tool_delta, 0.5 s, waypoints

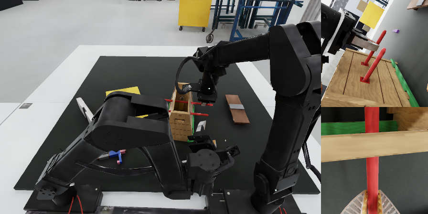R 179 460 566, 3 97 26, 15 -26 95, 7. L 158 444 382, 29 0 96, 49 86 -15, 90. Camera 563, 0 65 76, 100 0 0

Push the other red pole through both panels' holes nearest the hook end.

R515499498502498502498 L501500500500500501501
